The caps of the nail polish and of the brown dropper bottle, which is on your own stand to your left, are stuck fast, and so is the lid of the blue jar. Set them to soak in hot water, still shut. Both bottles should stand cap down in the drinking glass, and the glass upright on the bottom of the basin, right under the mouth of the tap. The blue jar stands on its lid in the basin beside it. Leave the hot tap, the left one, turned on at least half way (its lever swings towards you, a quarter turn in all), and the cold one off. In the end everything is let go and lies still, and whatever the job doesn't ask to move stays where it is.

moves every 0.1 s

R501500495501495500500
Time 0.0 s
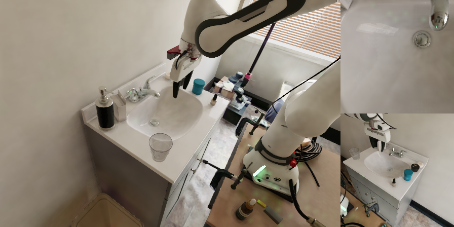C541 R522609409497600499551502586080e619493357

R502499490503490499500
R505498476507474497500
R508496464511461496500
R513492449515446492500
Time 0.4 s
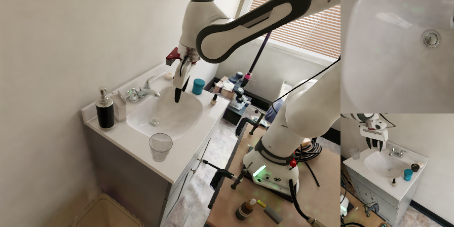C541 R522610405499600502534498594080e619493356

R518490440518436489500
R522488435519430485500
R524487435519428482500
R524486437518428477500
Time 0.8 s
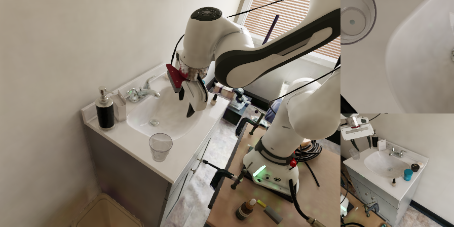C541 R526609382505597523459482589080e629494350

R523486439518429474500
R521487440517431470500
R519488441516432467500
R519489440515434462500
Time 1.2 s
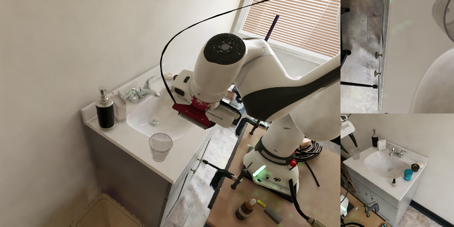C541 R533607365509591541412488545080e634495350

R517490438514435459500
R519495435513437454500
R522500433513440451500
R528507430512443447500
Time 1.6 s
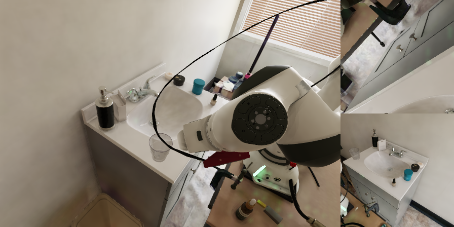C541 R541606347511579561405526483080e629494351

R532512428512445444500
R534515426512449440495
R536517424512452437495
R536518423511456434495
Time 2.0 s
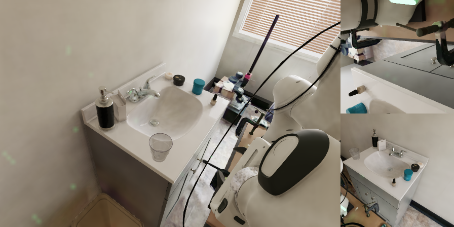C541 R556610324513561578463576447075e605495345

R536520421511460431500
R535523421510464429500
R534525422510468428500
R529533431510473431500
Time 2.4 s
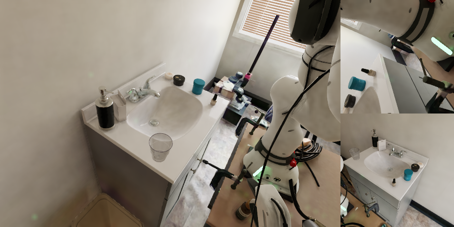C541 R569615304516543589539580455074e577509331

R524538440510477434500
R516548457509483440500
R510555470508486445500
R503562484507490451500
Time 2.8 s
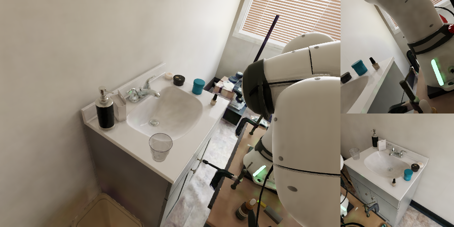C541 R576626294517528595581551471074e561532316

R499565493506492456500
R497561498505494462500
R496556499505495466500
R496541498504496474500
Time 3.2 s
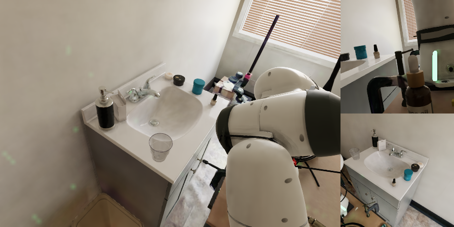C541 R578647295519515597597513478074e553556310

R495528495503497481500
R495513493502497488500
R493503493501497493500
R492498493501497496500
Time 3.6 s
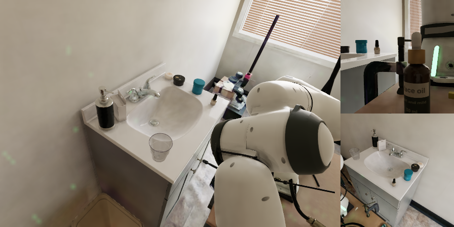C541 R578653295521512597598502479074e552565309

R492496494501497498500
R492496495501498498500
R493496496501498498500
R494498497
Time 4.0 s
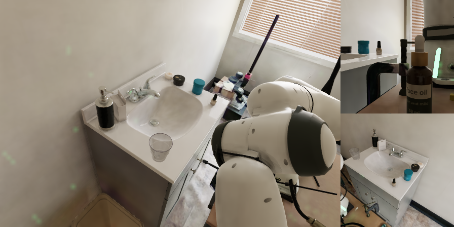C541 R577652294520511597598501480074e553565308

R496499498
R498500499
hold
hold
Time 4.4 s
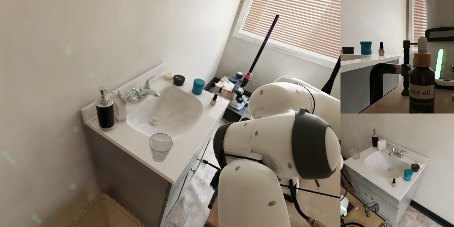C541 R576652293519510598598500481074e554565307

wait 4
R501501504
R502501508
R504503518
R506504528
R508506538499500500494
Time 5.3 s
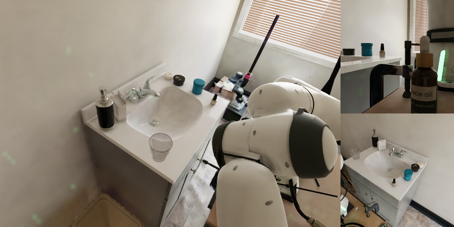C541 R576652295518509598598499482074e553565308

R509508545498501501494
R509507543498501502487
R509505539498501503490
R507502529497501504491
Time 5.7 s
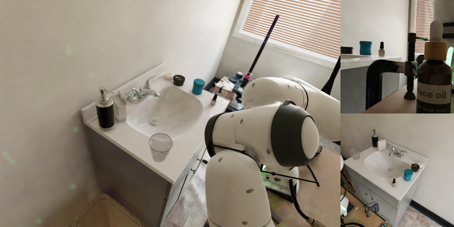C541 R578656306519507598598497481059e549565313

R507500521497500504495
R505498514497500505500
R505498510497500505500
R504498507497501505500
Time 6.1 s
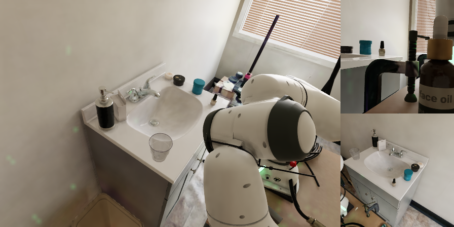C541 R579656310518507598598497482055e548563315

R503498506497501505500
R503498506497501504500
R503498506498501504500
R503498506498501503500
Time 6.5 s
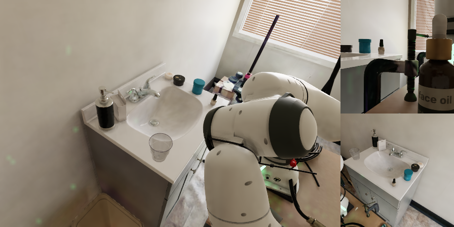C541 R579656310518509598598499482055e548562316

R503498505
R502498503
R502499501
R502499499
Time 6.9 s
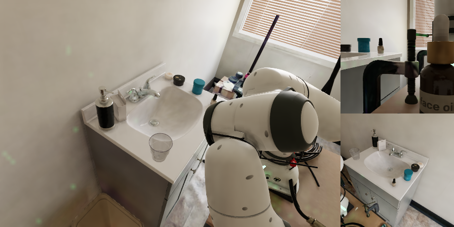C541 R579655312518511598598500481055e547559317

R502500498
R502500497
R502500497
R502500497
R502500497
R502500497
R501500497
R501500498
R501501498
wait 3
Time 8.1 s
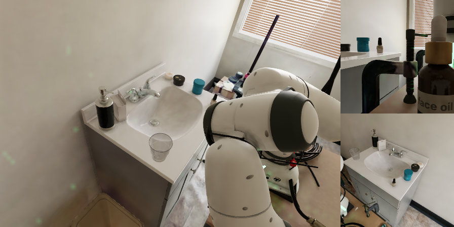C541 R579655311519511598598500481055e547559317

hold
hold
hold
hold
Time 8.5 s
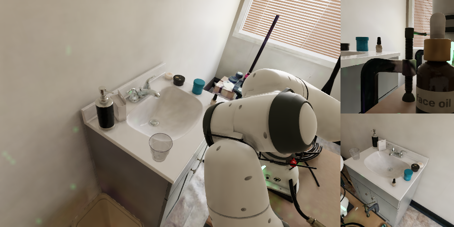C541 R580656311519511597598499481055e547560317

R499498500
R499498501
R499498501
R499498501
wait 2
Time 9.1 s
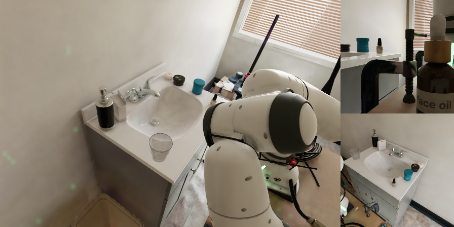C541 R580656311519510598598500481055e547560317

hold
hold
R500500500500500500460
R500500500500500500460
R500500500500500500460
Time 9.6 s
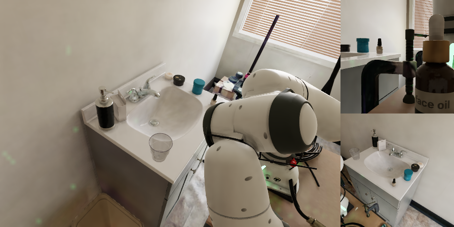C541 R580656311519510598598500481034e547560317

R500500500500500500466
R500500500500500500466
R500500500500500500466
R499494500500500501490
R498488501500500502490
R495470503501500504490
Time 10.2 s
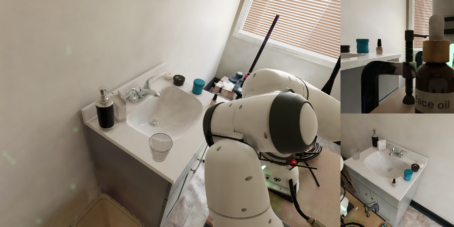C541 R580655311519510598598501481034e547559317

R493453504501500506490
R489435508501501510490
R485424512501501514490
R476421520502502524490
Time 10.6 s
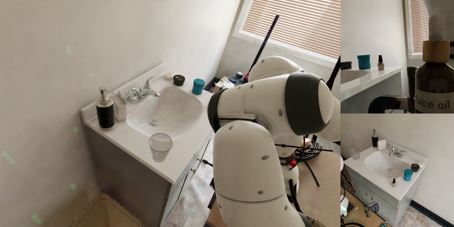C541 R577641310519508598598508480034e548551319

R469422527504502532490
R458427535507503546490
R451431541510503557490
R444436545511504566490
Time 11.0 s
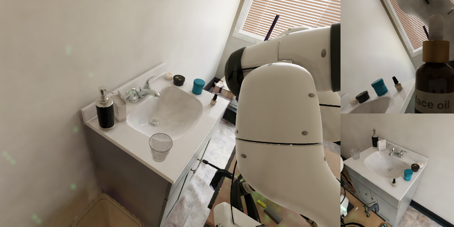C541 R564618316518509598582553480034e556529327

R437439548512504572490
R433446549513503576490
R432450549513503578490
R435461548513502578490
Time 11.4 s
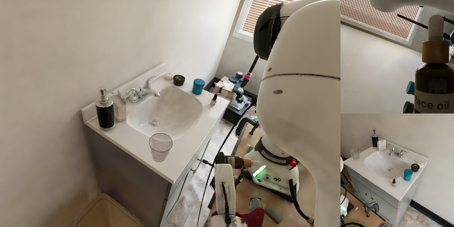C541 R548604325517510598531594485035e565516332

R436471546513502578490
R438484543513501578490
R439494540512501579490
R439499538512500579490
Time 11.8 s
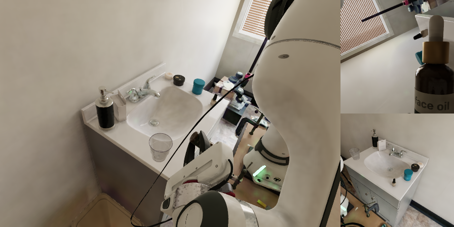C541 R530596337515508599454589499035e569511335

R438501536511501579490
R441501532510500573490
R444502529508500568490
R455502522506499552490
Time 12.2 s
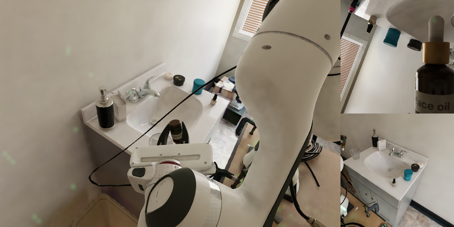C541 R514595347512507599406533509035e568511337

R465504515505499539490
R476505509504498523490
R483506504503497513490
R487507503502497506490
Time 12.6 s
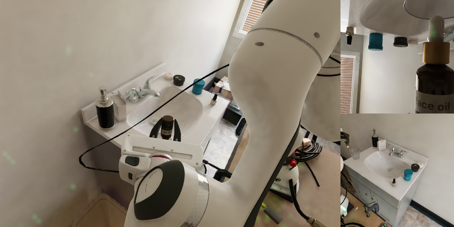C541 R508595350511508599401503511035e567512337

R488506503501497504490
R488506504501497503490
R488506505501497502490
R491505505
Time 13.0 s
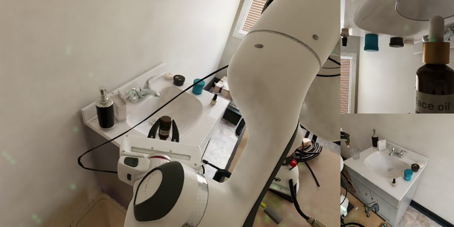C541 R506596350509507599400501509035e567512336

R494504503
R497502501
hold
hold
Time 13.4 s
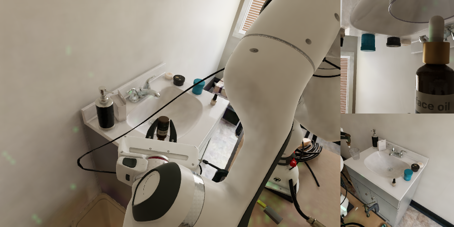C541 R505597351508507599400500508035e566513336

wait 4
R502502504
R502505507
R503513517498500500490
R504520528
R506529534498501500490
R507534537498501500490
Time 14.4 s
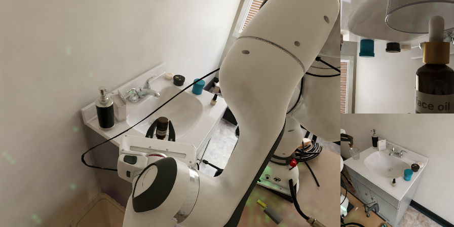C541 R505601354508509599400500508035e566513337

R506541529
R505546521
R504546512
R504543508
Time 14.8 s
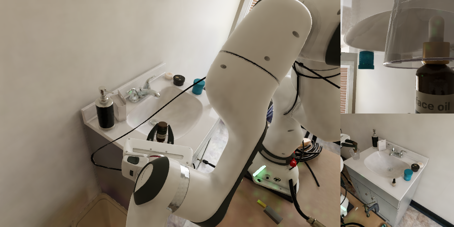C541 R506614361509510599400500509035e561517338

R503533505
R501523504
R499512503
R499506503
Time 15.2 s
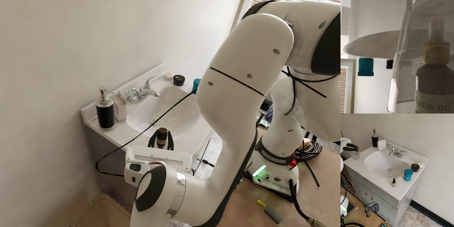C541 R507621362508509599400501508035e558521337

R499502503
R499502503
R500502503
R500502503
R500502503
R500502503
R500502502
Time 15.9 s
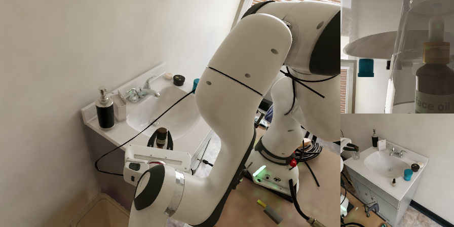C541 R506621362509510599400500509035e558521338

hold
hold
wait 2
R500500499499499500518
R500500499500499500518
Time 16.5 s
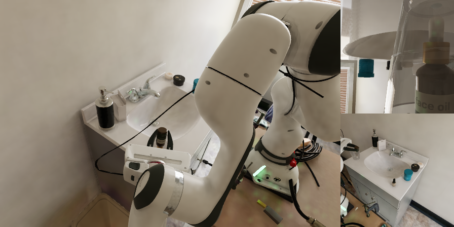C541 R506622363509510599400500509043e557521338

R501500499500499500516
hold
hold
hold
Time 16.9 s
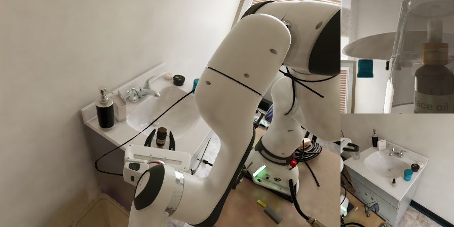C541 R506622362508510599400500508051e557521338

hold
R501496494
R500492488
R499481476497503500500
R497469467495506499500
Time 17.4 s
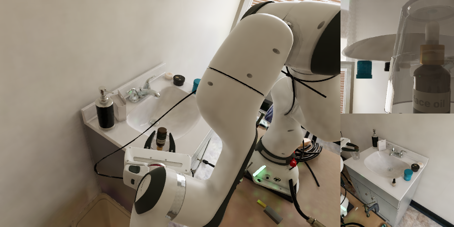C541 R505621359507511599400499507051e558520338

R499452478482519497507
R501439492469530494507
R510442522462531486507
R517449548460527479500
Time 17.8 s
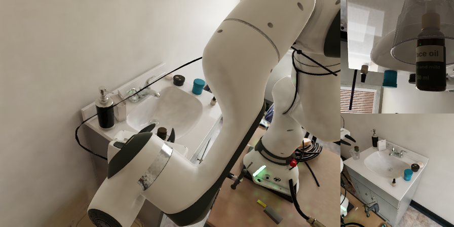C541 R506607358531532589405510530060e564513344

R529468568460516473505
R539485576461507469500
R547495578461500469500
R551498578461496470500
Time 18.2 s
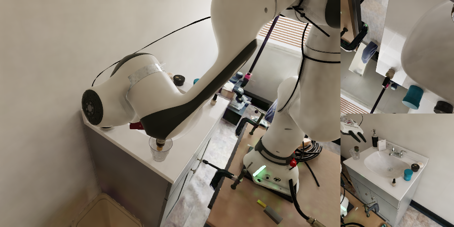C541 R512601379551547572416543532064e573505357

R552499574459492471505
R553499572457490471505
R554505564456484468500
R556511558454479465500
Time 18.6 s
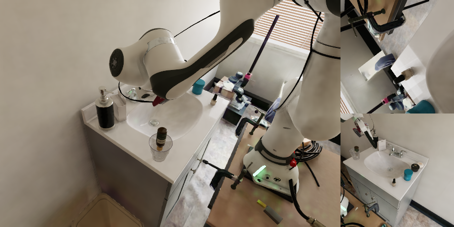C541 R526602404563553557433575504068e582500365

R558521549452473460500
R558527545451468456500
R559531544449465452500
R558533543447465450500
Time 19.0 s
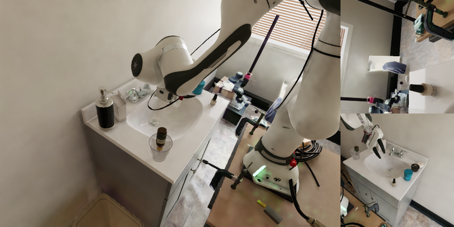C541 R545610421572547551483583447068e584499370

R556536542446467449500
R553539542446470448500
R543546535452477451500
R534552528458482453500
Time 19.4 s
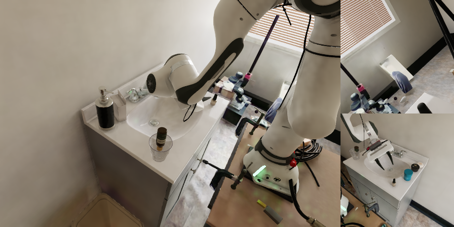C541 R561620433578534553536544418068e578504377

R519558517468487458500
R508561510475491462500
R499549506483495470500
R495536506489497477500
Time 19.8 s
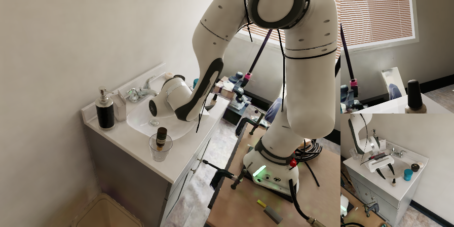C541 R567637435582520554553510416068e564516385

R492518506494499484500
R491504505496500490500
R492496505497500493500
R493492504497500495500
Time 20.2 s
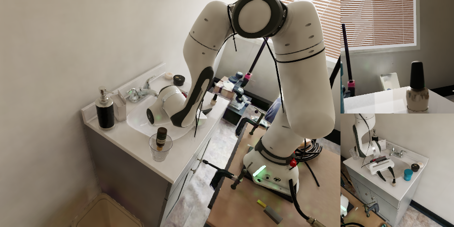C541 R566642436583516554554504416068e558523388

R495491503498500495500
R496491503498500495500
R497493502498500496500
R498496500499500497500
